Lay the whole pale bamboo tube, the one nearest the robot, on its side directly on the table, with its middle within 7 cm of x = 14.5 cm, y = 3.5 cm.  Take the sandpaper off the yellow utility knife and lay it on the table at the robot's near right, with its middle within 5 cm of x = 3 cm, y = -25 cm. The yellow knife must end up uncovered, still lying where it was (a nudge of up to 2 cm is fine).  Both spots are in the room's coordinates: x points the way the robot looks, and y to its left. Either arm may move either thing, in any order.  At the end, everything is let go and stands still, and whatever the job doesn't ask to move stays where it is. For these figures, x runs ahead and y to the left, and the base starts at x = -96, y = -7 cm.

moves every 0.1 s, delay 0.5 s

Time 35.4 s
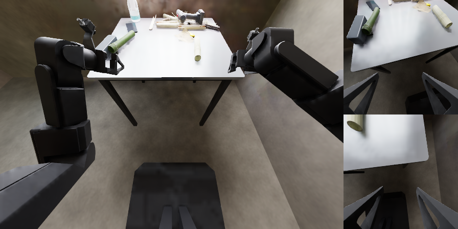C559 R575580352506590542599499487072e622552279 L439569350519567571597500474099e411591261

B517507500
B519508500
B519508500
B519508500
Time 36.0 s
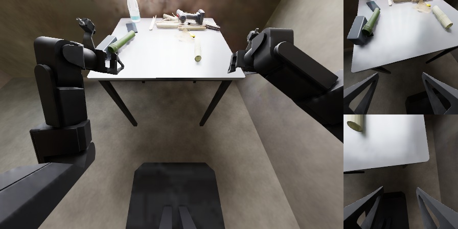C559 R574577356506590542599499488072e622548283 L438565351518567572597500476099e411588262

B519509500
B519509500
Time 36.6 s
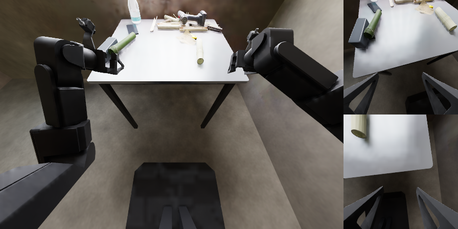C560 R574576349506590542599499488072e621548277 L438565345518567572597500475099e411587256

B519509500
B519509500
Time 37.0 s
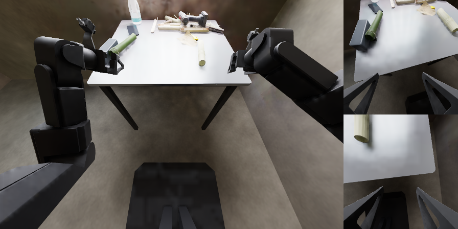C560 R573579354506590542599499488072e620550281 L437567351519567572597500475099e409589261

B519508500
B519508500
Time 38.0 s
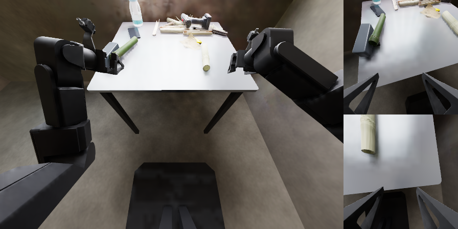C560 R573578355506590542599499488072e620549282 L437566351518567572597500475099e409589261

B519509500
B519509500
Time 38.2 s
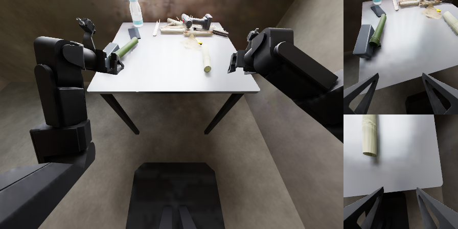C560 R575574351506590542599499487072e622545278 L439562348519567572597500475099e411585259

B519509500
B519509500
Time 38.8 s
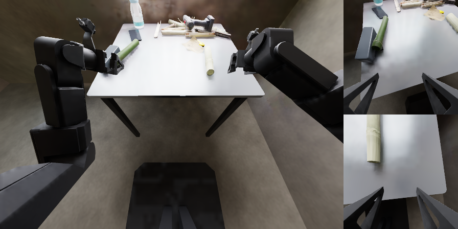C560 R574577355506590542599499488072e622549283 L438566351518567572597500476099e411588261

B519508500
B519509500
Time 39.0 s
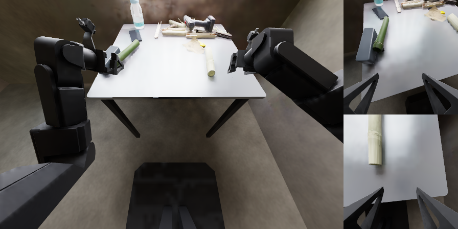C560 R572579353506590542599499488072e620550280 L437567349519567572597500475099e409589260

B519509500
B519509500
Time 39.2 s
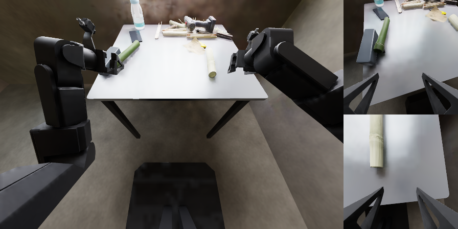C560 R575578351506590542599499487072e621549278 L439566349519567572597500474099e410588260

B519509500
B519508500
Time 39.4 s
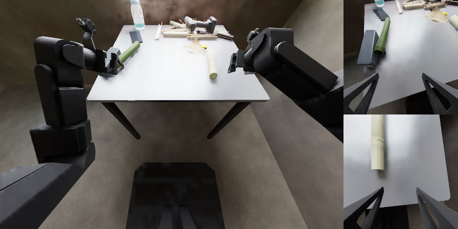C560 R575579352506590542599499486072e621550278 L439567350520567572596500474099e410590261

B519508500
B519508500
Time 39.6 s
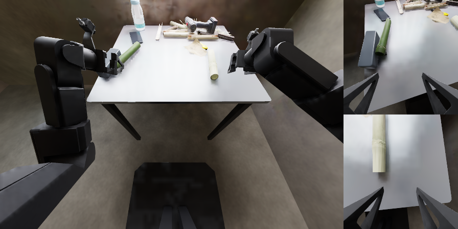C561 R575584353506590542599499487072e621555279 L439572351519567572597500474099e410594262

B519509500
B519509500
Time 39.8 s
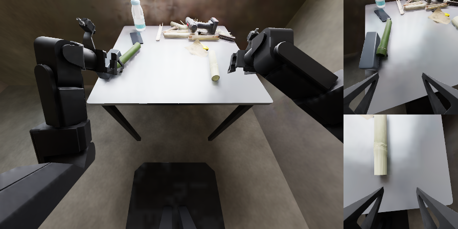C560 R572578353506590542599499488072e619549280 L436566349519567572597500475099e408589260

B519509500
B519509500
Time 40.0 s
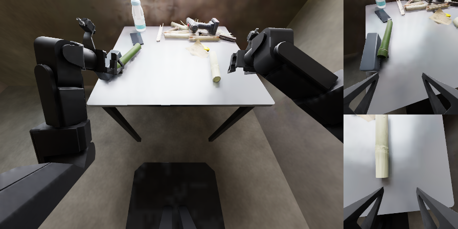C560 R572578353506590542599499488072e619549280 L436566349519567572597500475099e408589260

B519509500
B519508500
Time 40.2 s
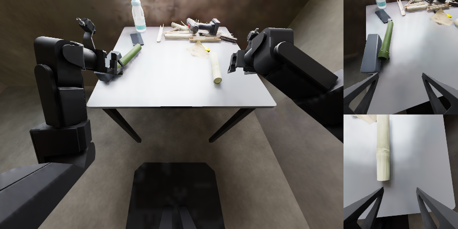C560 R575576355506590542599499487072e621548282 L439565351519567572597500475099e411587262

B519508500
B519508500
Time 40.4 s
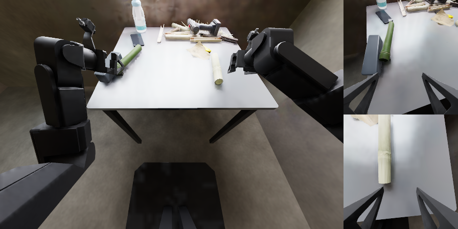C560 R570577352506590542599499487072e616549279 L434566350519567572597500474099e405588260

B519509500
B519509500
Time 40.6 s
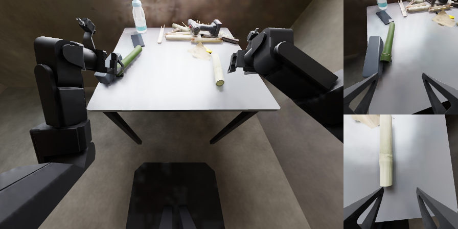C559 R571576354506590542599499487072e618547281 L435564352519567572597500474099e407587263

B519509500
B519509500
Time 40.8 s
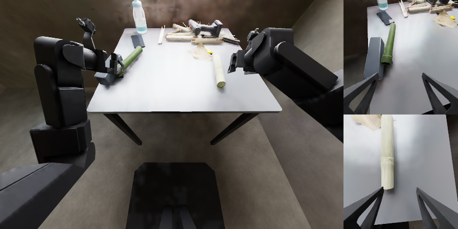C559 R575579354506590542599499487072e622550280 L439567351519567572597500474099e411590261

B519509500
B519508500
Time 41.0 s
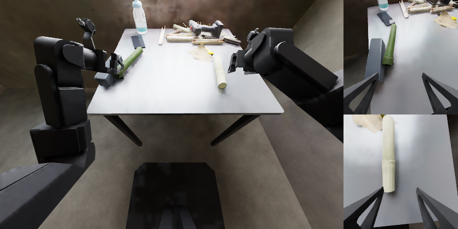C560 R572580355506590542599499488072e619551282 L437568352519567572597500475099e409591263

B519508500
B519508500
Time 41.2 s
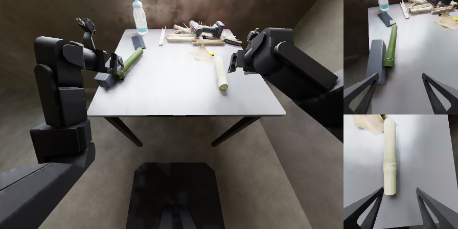C560 R574578352506590542599499488072e621549279 L438566348518567572597500475099e410589259

B519509500
B519509500
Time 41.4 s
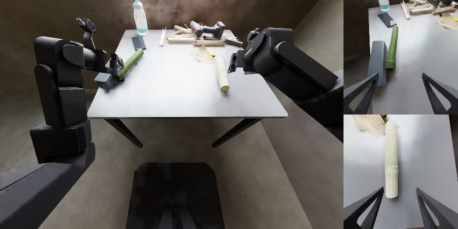C560 R575577358506590542599499487072e622548285 L439565355519567572597500474099e411587266

B519509500
B519509500
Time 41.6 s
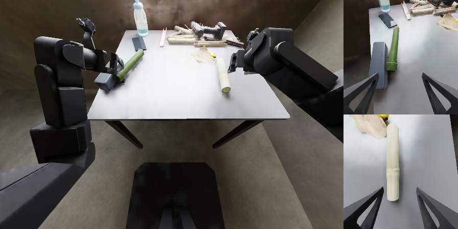C560 R573579348506590542599499487072e620550275 L437567345519567572597500475099e409590256

B519509500
B519508500
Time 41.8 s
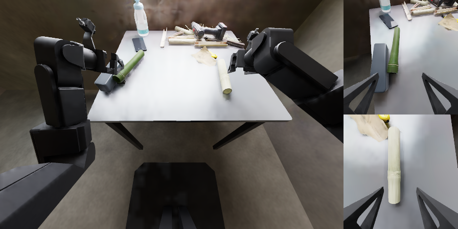C560 R574578352506590542599499488072e621550279 L438567348519567572597500475099e410589259

B519508500
B515506500
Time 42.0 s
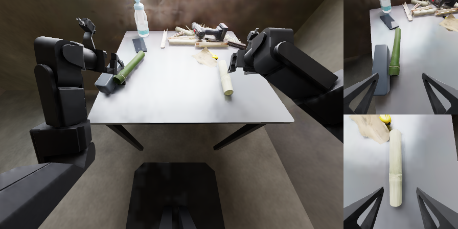C560 R572577350506590542599499487072e619548277 L437565348519567572597500474099e408588259

B510505500
B506503500
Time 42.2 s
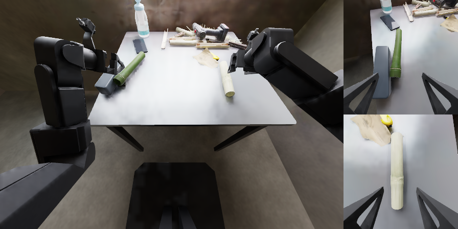C560 R575575355506590542599499488072e623546282 L439563350518567572597500475099e412586261

hold
hold
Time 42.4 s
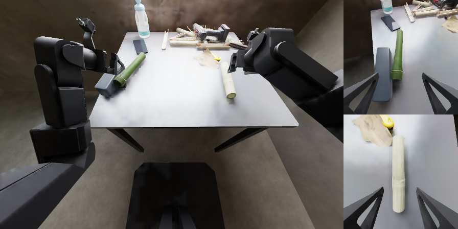C560 R573579351506590542599499487072e620550278 L438567348519567572597500475099e409590258

hold
hold
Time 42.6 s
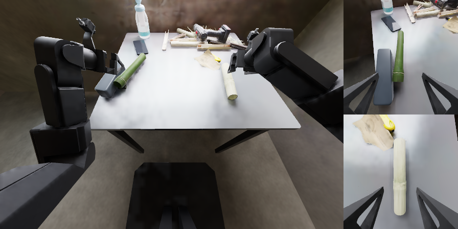C560 R574581351506590542599499488072e621552278 L438569348519567572597500475099e410592258

R500509503
R501517506500499501500
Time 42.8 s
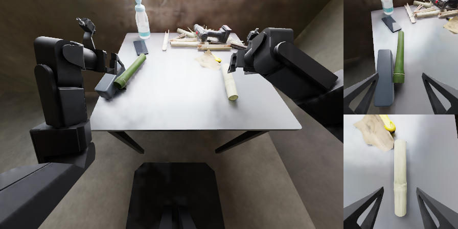C560 R574581351506590542599499488072e621552278 L438569347519567572597500475099e410592258

R502528507
R504530508e499500501
R503526509e499496504
R508520510
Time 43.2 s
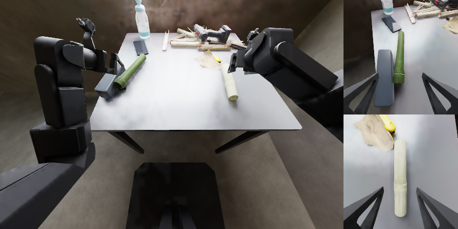C560 R574581351506590544599499488072e621553278 L438569347519567572597500475099e410592258

R508510514
R503513511
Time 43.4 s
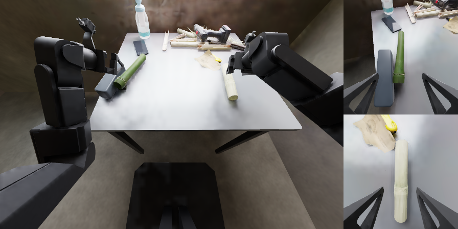C560 R574587353505590544599499490072e620555277 L438569347519567572597500475099e410592258

R501509506500501501460
R502506501499501501460e501497501
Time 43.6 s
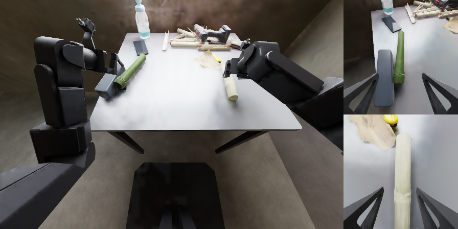C560 R573593353503591542599501490072e620556277 L438569347519567572597500475099e410592258

R502502500500501500460e502495501
R505498501500501499463
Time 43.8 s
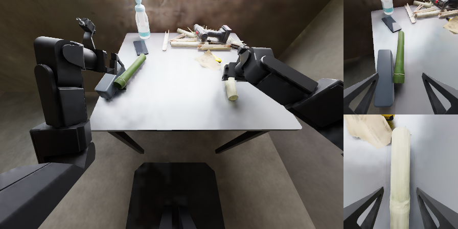C560 R575597356505590542599499489072e619556278 L438569347519567572597500475099e410592258

R505499500500500499463
R505498501500500499463
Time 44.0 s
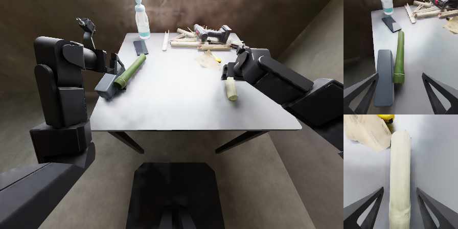C560 R574598358505590543599500489057e618557278 L438569347519567572597500475099e410592258

R504491501
R503485501
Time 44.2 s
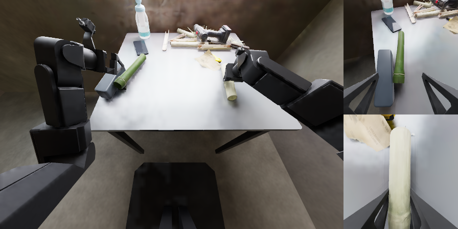C560 R573599358504590543599501489039e618557279 L438569347519567572597500475099e410592258

R499472503
R496461506
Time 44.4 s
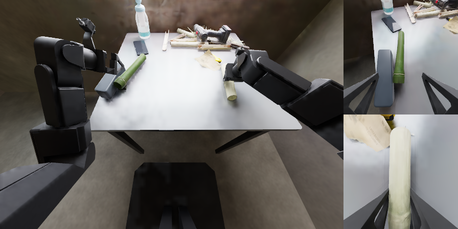C560 R573599358504590543599501489039e618557279 L438569347519567572597500475099e410592258

R494459509505499500490e503472511
R495464508505499500490e504472509
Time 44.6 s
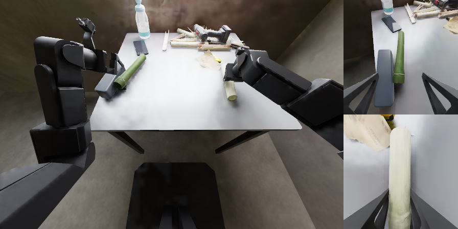C560 R574599357504591542599500489039e618556279 L438569347519567572597500475099e410592258

R497478503503498499490
R497487502
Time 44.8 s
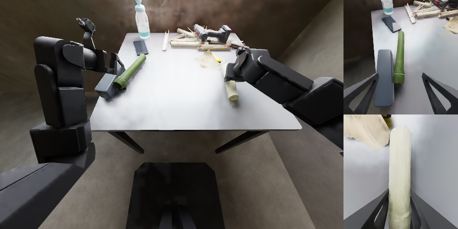C560 R575598357505592539599500488039e618555279 L438569347519567572597500475099e410592258

R496492501
R496491502
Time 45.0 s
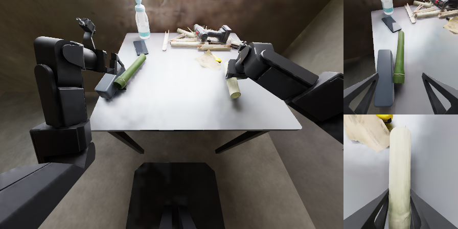C560 R574591358505592540599500487039e619550281 L438569347519567572597500475099e410592258

R496491502
R497491502
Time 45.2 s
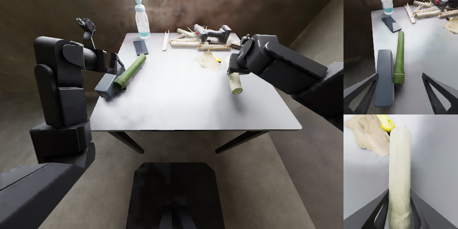C560 R574588358506591541599499488039e619547282 L438569347519567572597500475099e410592258

R497492502
R499494502
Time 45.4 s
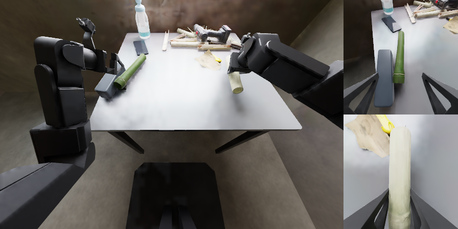C560 R574588358506591541599499488039e619546282 L438569347519567572597500475099e410592258

R499496501
R500498501
hold
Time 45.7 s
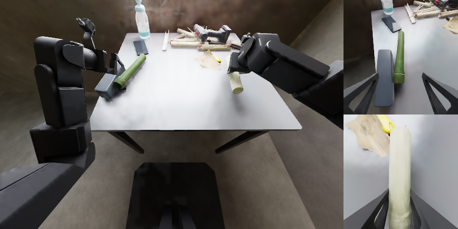C560 R574587358506591541599499488039e619546282 L438569347519567572597500475099e410592258

hold
hold
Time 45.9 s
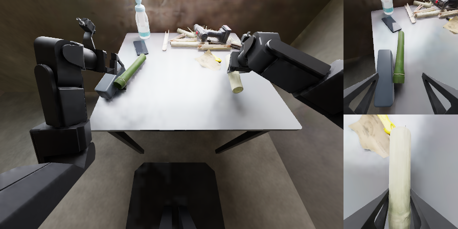C560 R573586358505591542599499489039e619546283 L438569347519567572597500475099e410592258

R490498506
R479498512500499500490
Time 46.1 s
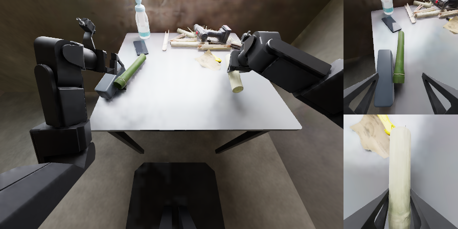C560 R573586358505591542599499489039e619546283 L438569347519567572597500475099e410592258

R466498518500497500490
R464502520499497500490e472492528
R466504520e472490526
R470501521499499498490
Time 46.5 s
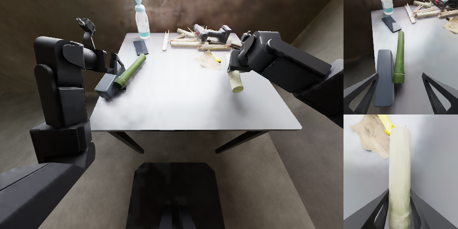C560 R573585359505590542599500488039e619545284 L438569347519567572597500475099e410592258

R468501521500498499490
R467503520
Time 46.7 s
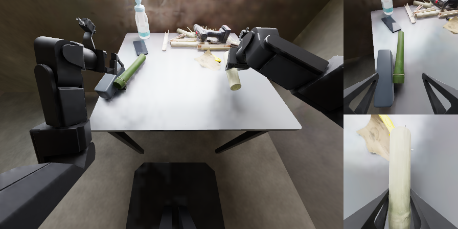C560 R567583362503590543600501491039e615545287 L438569347519567572597500475099e410592258

R468503520499498499490
R467502521e467490521
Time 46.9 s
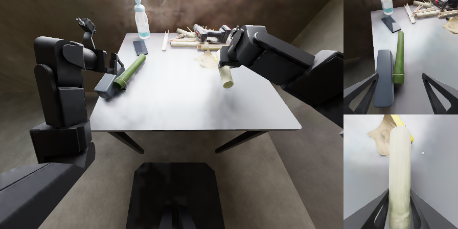C560 R560584365502591542600501493039e610543292 L438569347519567572597500475099e410592258

R468501521500499499490e466488519
R469500520500498498490
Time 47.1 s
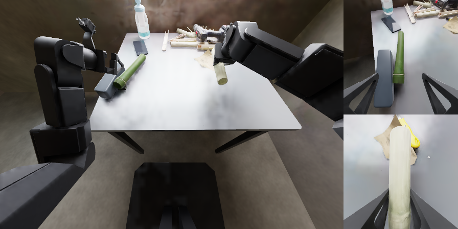C560 R553583369501590543600501494039e605542296 L438569347519567572597500475099e410592258

R468502519
R467504519498499499490
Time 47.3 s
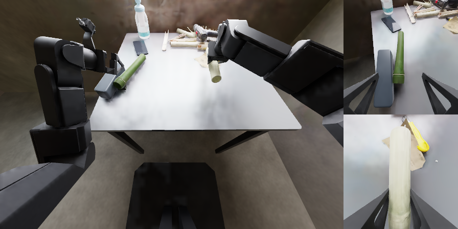C560 R547583373501590543600501496039e599541300 L438569347519567572597500475099e410592258

R466503519499498499490
R468502520
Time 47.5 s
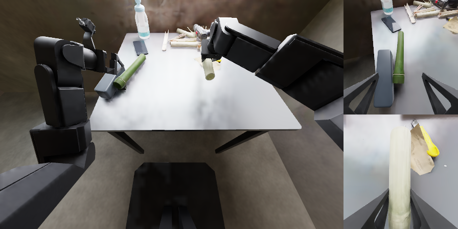C560 R540582377500590543600501497039e593539304 L438569347519567572597500475099e410592258

R469502519499499499490
R469506519
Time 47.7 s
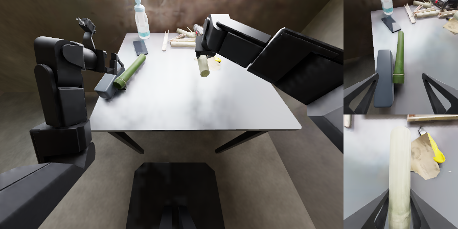C560 R534582381500590543600501499039e586538307 L438569347519567572597500475099e410592258

R470510519499500499490
R480511512
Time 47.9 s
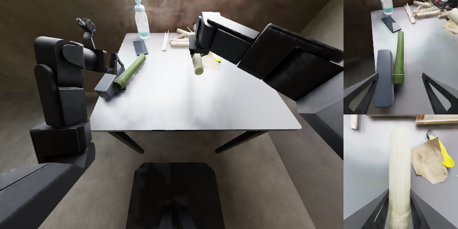C560 R529581383499590543600501501039e581537308 L438569347519567572597500475099e410592258

R488516508
R492520509499501500490
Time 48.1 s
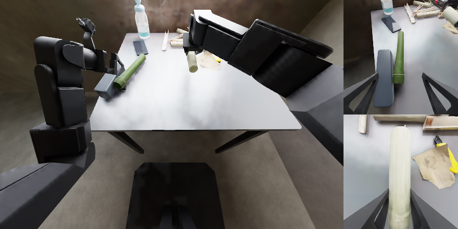C560 R521581388498590543600501503039e571535311 L438569347519567572597500475099e410592258

R494517504
R496520498
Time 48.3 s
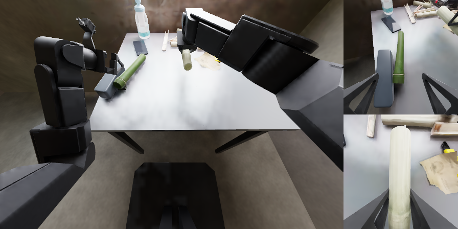C560 R514582392498590544600500505039e563534312 L438569347519567572597500475099e410592258

R498523497
R497527495
